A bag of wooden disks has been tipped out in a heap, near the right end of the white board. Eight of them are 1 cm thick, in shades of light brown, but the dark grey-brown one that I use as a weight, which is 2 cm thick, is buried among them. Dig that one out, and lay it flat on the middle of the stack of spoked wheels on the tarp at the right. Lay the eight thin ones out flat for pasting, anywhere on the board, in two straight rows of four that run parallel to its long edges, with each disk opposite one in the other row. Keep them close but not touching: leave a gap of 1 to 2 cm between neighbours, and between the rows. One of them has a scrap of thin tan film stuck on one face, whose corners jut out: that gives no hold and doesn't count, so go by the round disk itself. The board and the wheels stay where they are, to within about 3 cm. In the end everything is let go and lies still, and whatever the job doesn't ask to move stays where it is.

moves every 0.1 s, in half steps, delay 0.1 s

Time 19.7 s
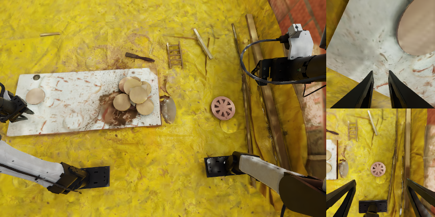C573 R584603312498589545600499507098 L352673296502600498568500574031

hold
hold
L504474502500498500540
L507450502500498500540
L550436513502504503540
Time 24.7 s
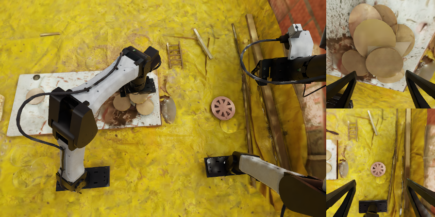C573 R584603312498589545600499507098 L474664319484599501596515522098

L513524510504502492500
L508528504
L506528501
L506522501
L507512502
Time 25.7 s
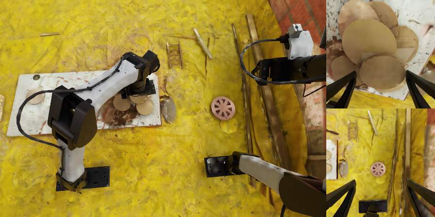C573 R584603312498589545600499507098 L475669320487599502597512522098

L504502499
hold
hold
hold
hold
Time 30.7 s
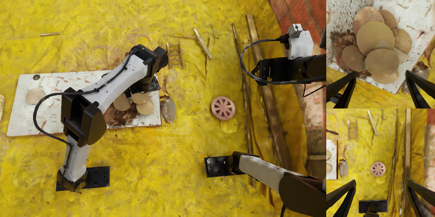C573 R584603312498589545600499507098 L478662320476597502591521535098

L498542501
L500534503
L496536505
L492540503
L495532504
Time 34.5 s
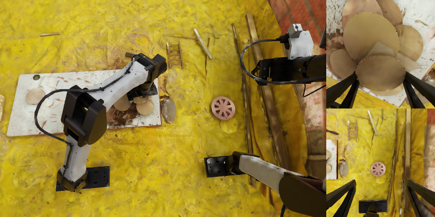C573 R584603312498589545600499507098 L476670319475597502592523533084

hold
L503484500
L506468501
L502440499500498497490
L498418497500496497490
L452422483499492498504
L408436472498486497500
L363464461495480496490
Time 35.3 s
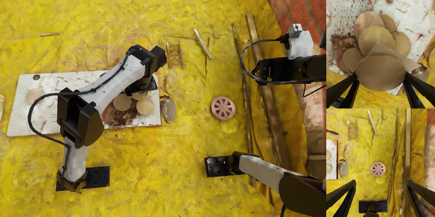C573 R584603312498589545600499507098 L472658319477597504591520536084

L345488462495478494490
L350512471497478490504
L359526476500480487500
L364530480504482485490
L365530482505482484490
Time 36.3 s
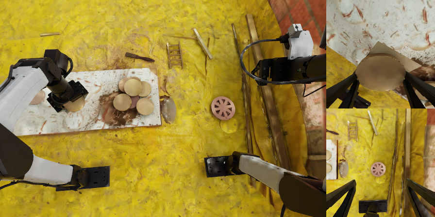C573 R584603312498589545600499507098 L403659305488599495569512571084

L364532483506486485500
L363538481504488485490
L362544484502490483490
L367548493504492485504
L375548497505494486500
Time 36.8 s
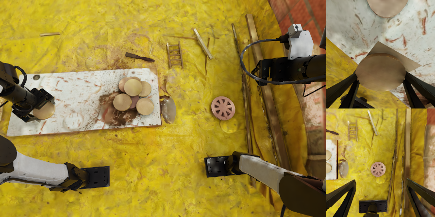C573 R584603312498589545600499507098 L372663297495600494556508583084

L396548501504498489490
L412552504504500489490
L445558507506502491504
L467562510504504492500
L491550514505506494490
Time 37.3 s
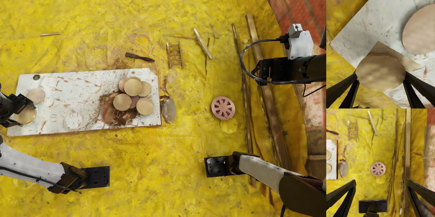C573 R584603312498589545600499507098 L353669294498600495551506586084

L499538518505504494490
L502530516505504494504
L505530514502502493500
L506528511502502493490
L506528511502502493490
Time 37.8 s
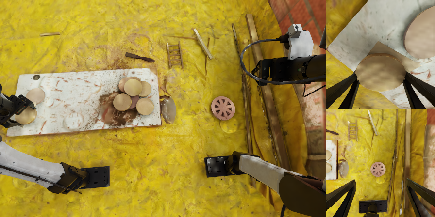C573 R584603312498589545600499507098 L353671295498600496553505585084

L504524509502502493504
L505516506
L504506505502500499490
hold
L502500499500500500504
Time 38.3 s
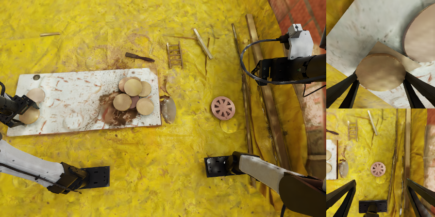C573 R584603312498589545600499507098 L353674296500600497553502585084

hold
L503500498499500498490
hold
L503500498497500500504
hold
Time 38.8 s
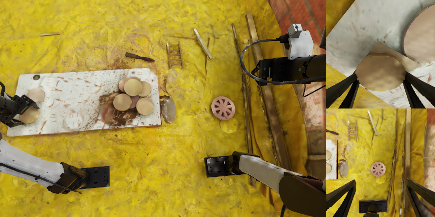C573 R584603312498589545600499507098 L353674296500600497553502585084

L500508497500500500490
L501516494
L501518494500500500504
L499516496
L497510500500500500490
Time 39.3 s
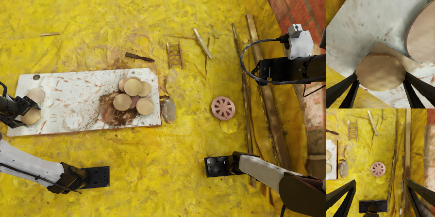C573 R584603312498589545600499507098 L354676296501600497553502584084

L497508500
L499506498498500501504
L499506498
L500506497500500500490
L500504497
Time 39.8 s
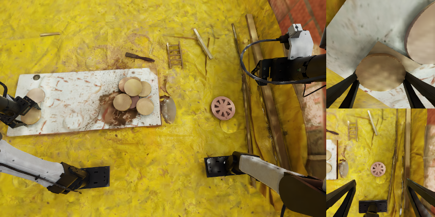C573 R584603312498589545600499507098 L353676296500600497553502585084

L500504497499500498504
hold
L499500498500500500516
L497498500501500502516
L497472500501500502511
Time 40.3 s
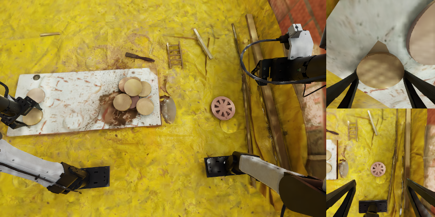C573 R584603312498589545600499507098 L354677296501600497554502584097

L497448500
L505404504500506503500
L512364509502514506500
L560358520503522508500
L607368525502530509500
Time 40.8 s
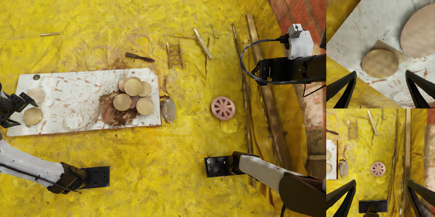C573 R584603312498589545600499507098 L354665297500600498556502583098

L651406531499538506500
L666440530496538505500
L663470522494536505500
L654480524496532508500
L647480529498532511500
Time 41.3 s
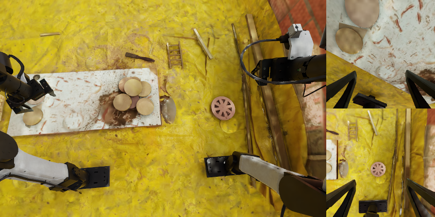C573 R584603312498589545600499507098 L386654306497600498579504561098

L647480532501534512500
L644480534502534513500
L644480531502534513500
L641480534504532512500
L640480539504532512500
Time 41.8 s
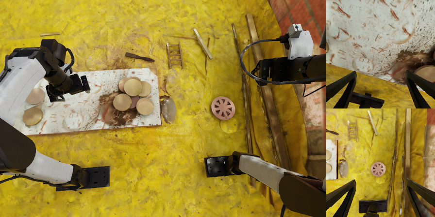C573 R584603312498589545600499507098 L419653314491600500594508534098

L639488545502532513500
L640494542500530513500
L640498539500528513500
L639498538501528512500
L634502534501524512500
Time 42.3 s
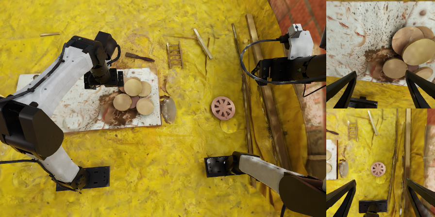C573 R584603312498589545600499507098 L451653324487599504599512509098

L627508532500522510500
L589522521498514511500
L554534512498508511500
L516524498497500510500
L498508501500496507500
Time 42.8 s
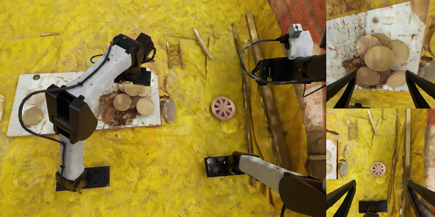C573 R584603312498589545600499507098 L471660329485599505599515495098

L497492502504496505500
L497488502504498505500
L497488502504498505500
L497488502
L498492501
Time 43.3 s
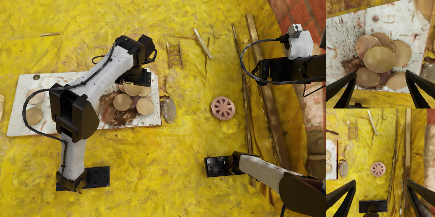C573 R584603312498589545600499507098 L471659329484599506599516496098

L499496498
hold
hold
hold
hold
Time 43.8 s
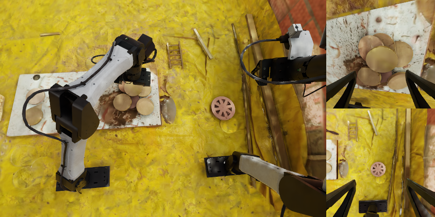C573 R584603312498589545600499507098 L470659329482598506598518497098

hold
L500518500507500490500
L497536500515500481500
L497544502514500482500
L509526521518500481500
L516506541521500481500
L510502530515500486500
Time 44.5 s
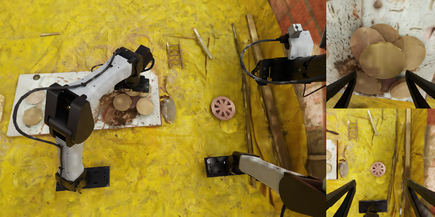C573 R584603312498589545600499507098 L469669328485599509599515498098

L503506518509500488500
L500512513506500491500
L496510508504500492500
L498504507504502492500
L499500506502502493500
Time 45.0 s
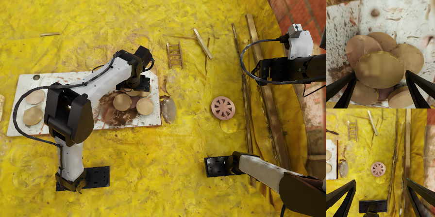C573 R584603312498589545600499507098 L469671329487598511599514499098

L498496504502502493500
L498494504502502493500
L500494503502502493500
L498492501501500494500
L501488502
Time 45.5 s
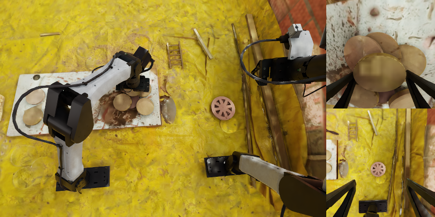C573 R584603312498589545600499507098 L469673329488599511599512499098

L502486503
L502490503
L501496502
hold
hold
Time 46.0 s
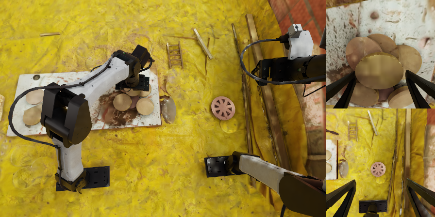C573 R584603312498589545600499507098 L469671329490599512599510499098

hold
L500502503500500500494
L498502504500500500494
L498502504500500500481
L500500503500500500484
L502500503500500500491
L502500503500500500493
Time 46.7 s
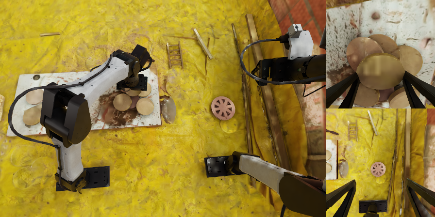C573 R584603312498589545600499507098 L469671330490599512599510499084

L502500503500500500493
L502500503500500500493
L503478500
L503456498
L495416494497496500490
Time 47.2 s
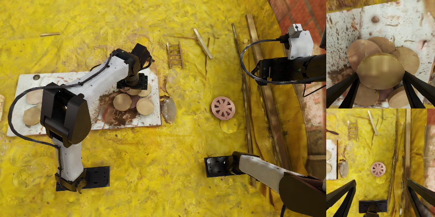C573 R584603312498589545600499507098 L469668331491599514600510499084

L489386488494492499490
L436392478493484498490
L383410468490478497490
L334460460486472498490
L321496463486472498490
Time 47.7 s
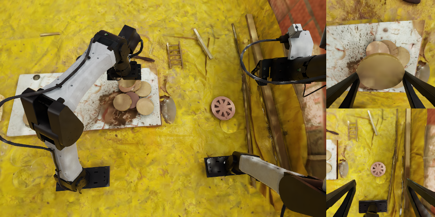C573 R584603312498589545600499507098 L456649332493599513599506510080

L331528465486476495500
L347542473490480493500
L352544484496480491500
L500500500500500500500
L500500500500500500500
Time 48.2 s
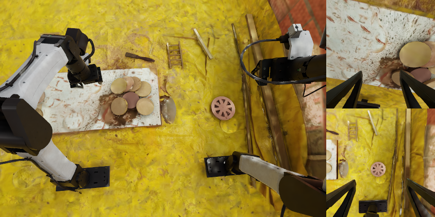C573 R584603312498589545600499507098 L421655326493600501595507531074

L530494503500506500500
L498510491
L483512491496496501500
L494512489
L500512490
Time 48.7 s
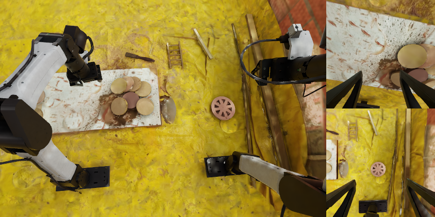C573 R584603312498589545600499507098 L426653328494600505596505527074

L500512487
L502510489
L500506493
hold
hold
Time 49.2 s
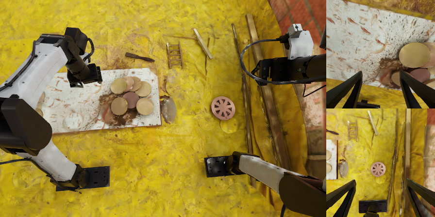C573 R584603312498589545600499507098 L426655326493600503596506527074

hold
L516506505502524496515
L532510513502548493515
L543512517504570489519
L548512524506584485511
L550516523508592484506
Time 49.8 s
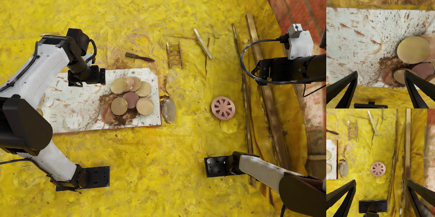C573 R584603312498589545600499507098 L429656327497600504600503502098

L547518522507596482500
L549520521507600482500
L550520523507600482500
L551522524507602480500
L553518527509602478500
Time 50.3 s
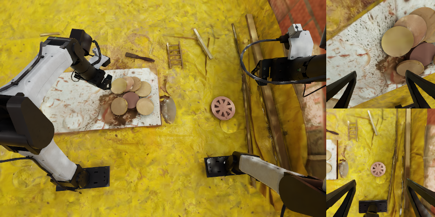C573 R584603312498589545600499507098 L435659329509600503585494448098

L556514530510602477500
L556514528510602477500
L559524521507592480500
L558536514505580481500
L545528506502556486500
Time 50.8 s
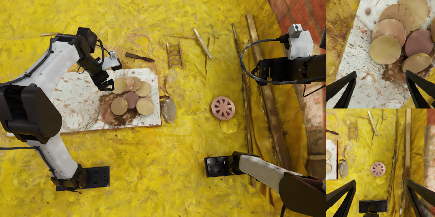C573 R584603312498589545600499507098 L443663334520598500543491410098

L532516503502534489500
L522502509503518490500
L517498509503510490500
L516498508501506492500
L516498508501504492500
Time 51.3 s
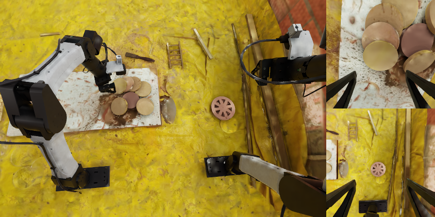C573 R584603312498589545600499507098 L445665333522597497530491405098

L514500505500502493500
L508504501
L507504500
hold
hold
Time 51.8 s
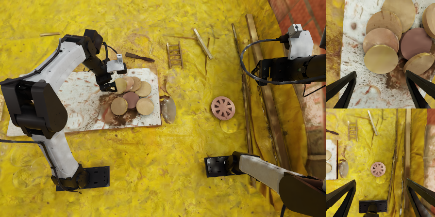C573 R584603312498589545600499507098 L447665334525597497529490405098

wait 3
L506514501500502497500
L511528502501504494500
L514536502501504494500
L513544498
L510542497
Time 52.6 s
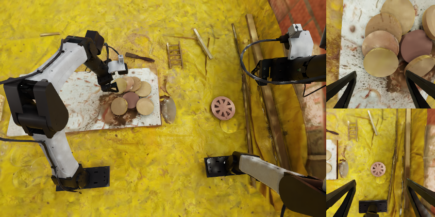C573 R584603312498589545600499507098 L449668334527596497527489404098

L509536498
L508538497
L509544496
L506538495
L503526498
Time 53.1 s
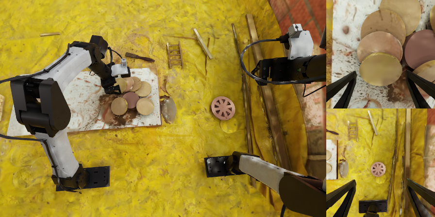C573 R584603312498589545600499507098 L450673334528596496526489404098

L500516497
L500512497
L499512496
L498510494
L498508494
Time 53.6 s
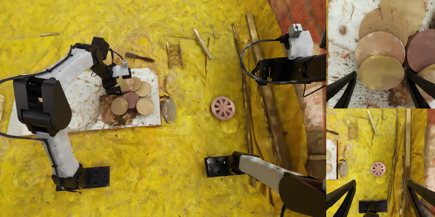C573 R584603312498589545600499507098 L450675334528596497526489404098

L499504498
hold
hold
hold
hold
hold
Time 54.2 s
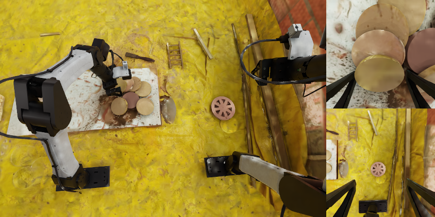C573 R584603312498589545600499507098 L450676333528596496526489404098

hold
L500500500500500500493
L500498500500500500493
L500498500500500500481
L500498500500500500485
L501498502500500500492
L500498500500500500493
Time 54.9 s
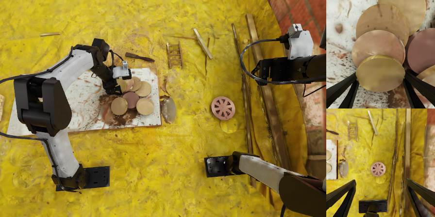C573 R584603312498589545600499507098 L450675333528596496526489404084

L500498500500500500493
hold
L498484501
L496468501
L483444501501498502490
L470424497501496504490
L427424490500490507490
L388426485501484512490
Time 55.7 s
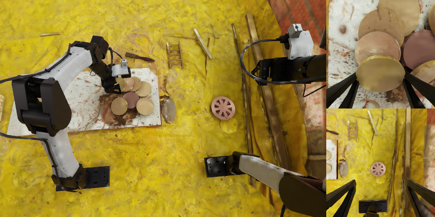C573 R584603312498589545600499507098 L449671333528596495528487405084

L347444481502478519490
L327464473501476524490
L323486461496474528490
L322496457495474529490
L321498460496474531490
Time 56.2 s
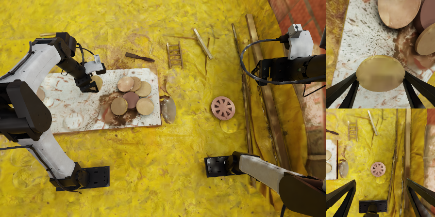C573 R584603312498589545600499507098 L418666330519598498548489413084

L321494463496476531490
L331496465497478530490
L339500469497482530490
L362510477497486525490
L379520484497490522490
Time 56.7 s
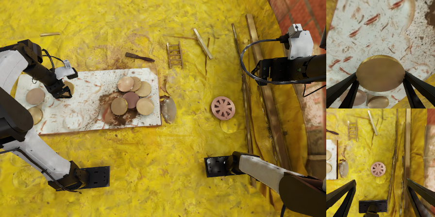C573 R584603312498589545600499507098 L387668323507600498565494424084

L413536491498496517490
L441546492497500512490
L465532497498504511490
L479522496497504510490
L484512492498504507490
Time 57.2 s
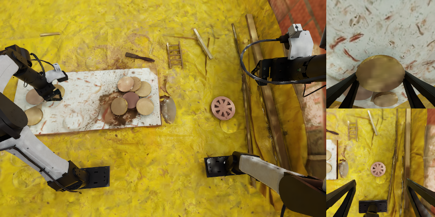C573 R584603312498589545600499507098 L377673323502600498567498426084

L486510491496502505490
L489510488494502505490
L488510487494502505490
L490508487495502504490
L493506490
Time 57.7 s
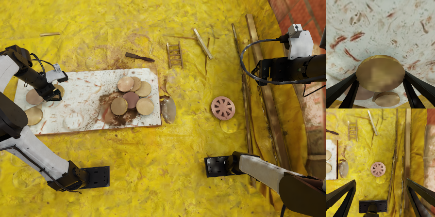C573 R584603312498589545600499507098 L376674323500600497566498425084

L495504494
L496500498
hold
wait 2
L501508502
L502516499
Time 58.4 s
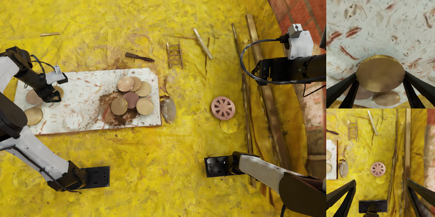C573 R584603312498589545600499507098 L375674322499600497566498425084

L503518500
L503516500
L501508504
L500504503
hold
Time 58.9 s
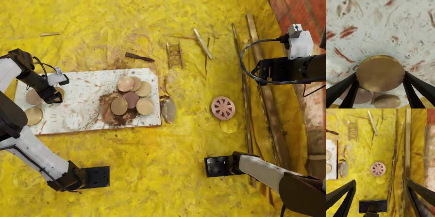C573 R584603312498589545600499507098 L375677322499600497566498425084

hold
hold
hold
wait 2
L501502502500500500516
L501502502500500500515
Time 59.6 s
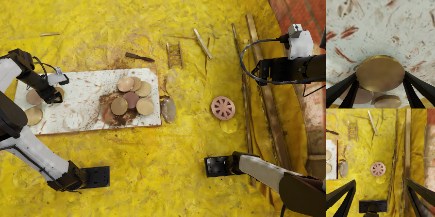C573 R584603312498589545600499507098 L375677322499600497566498425087

L501478502500500500512
L501454502
L503410500502502496500
L502368503506504495500
L536350495510508490500
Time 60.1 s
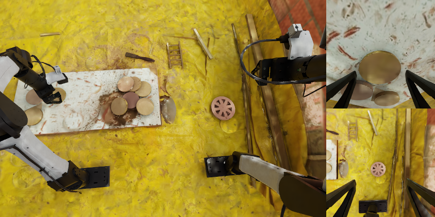C573 R584603312498589545600499507098 L375671322500600496566497425098

L574344479514512485500
L623380464515516481500
L657420461517518479500
L677470459515520476500
L674496471519518475500
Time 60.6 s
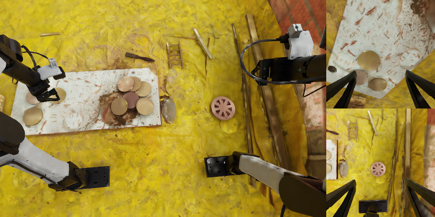C573 R584603312498589545600499507098 L394654315509600500558495418098

L661506481525512476500
L657502489530510477500
L658498496533510477500
L658498500533508477500
L654502501531506479500
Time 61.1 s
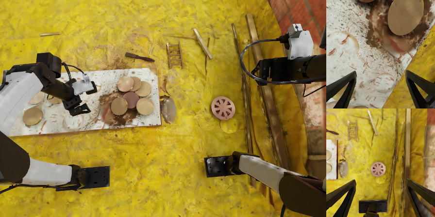C573 R584603312498589545600499507098 L426660305521598505546495412098

L648506500527504479500
L618506510524500482500
L593506520521496484500
L558496526518492487500
L532486526517492489500
